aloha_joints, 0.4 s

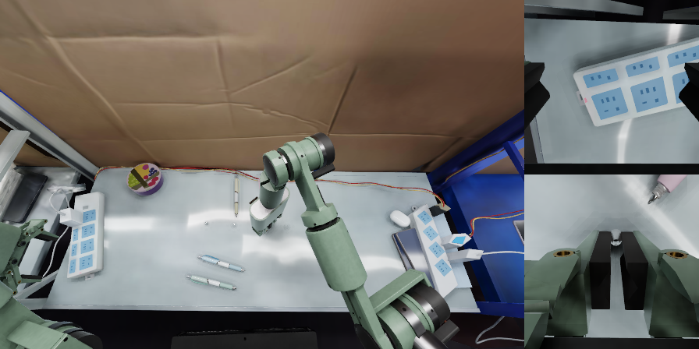R joints 154 -107 -84 -53 -3 112 -17, 501 -71 20, -1 0 -100, 67 -75 -1, 6. L joints 33 107 -121 -102 42 142 -63, 414 452 87, 1 0 -100, 100 1 1, 75. Camera 332 -40 654, 47 -3 -88, -2 -100 2
[0.583, 1.875, -2.114, -1.778, 0.735, 2.478, -1.096, 1.00, 2.682, -1.866, -1.460, -0.917, -0.058, 1.963, -0.300, 0.08]

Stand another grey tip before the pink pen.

[0.583, 1.875, -2.114, -1.778, 0.735, 2.478, -1.096, 1.00, 2.688, -1.838, -1.522, -0.907, 0.020, 1.959, -0.264, 0.00]
